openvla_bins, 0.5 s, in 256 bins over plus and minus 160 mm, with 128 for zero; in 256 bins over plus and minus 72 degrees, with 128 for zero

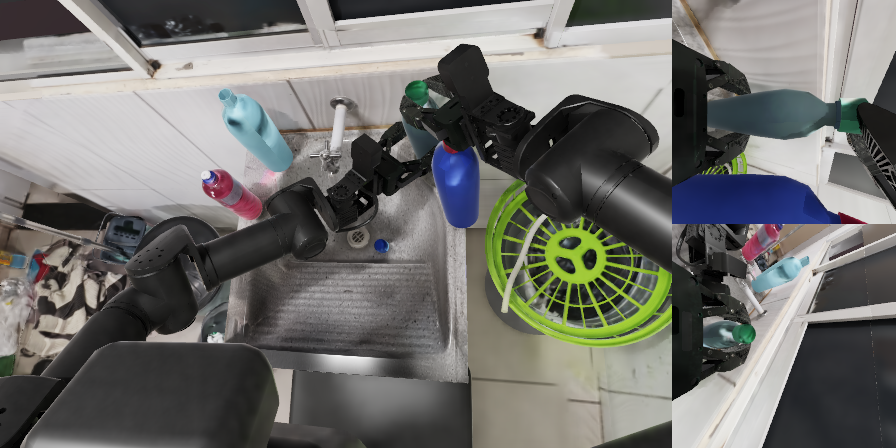R 137 -224 775, -37 -50 78, 79 -62 -2, 38. L 193 -189 935, 72 -62 32, 69 61 -39, 61. Camera 948, -22 -26 -94

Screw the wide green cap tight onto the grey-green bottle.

128 129 129 141 144 186 73 128 128 128 128 128 128 136
